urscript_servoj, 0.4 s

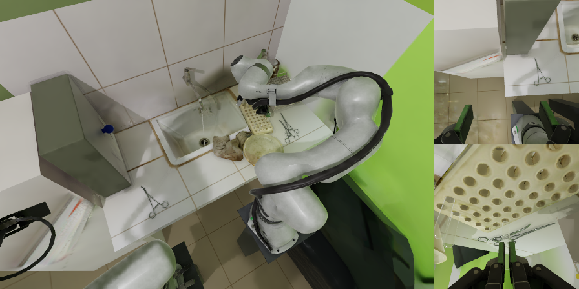R joints -88 65 80 -118 -81 76 -14, 411 -534 83, -44 -37 -82, 65 -76 0, 9. L joints 8 -84 15 -150 8 96 17, 203 360 487, 50 0 -86, 0 -100 0, 91. Camera -81 39 961, 45 -25 -86, -48 -88 0
servoj([-1.5359, 1.1426, 1.3914, -2.0584, -1.4195, 1.3291, -0.2379]) # right
rq_move(229) # right
servoj([0.1421, -1.4655, 0.2586, -2.6095, 0.1429, 1.6712, 0.2940]) # left
rq_move(0) # left

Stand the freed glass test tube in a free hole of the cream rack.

servoj([-1.5302, 1.1584, 1.3769, -2.0590, -1.4355, 1.3331, -0.2323]) # right
rq_move(255) # right
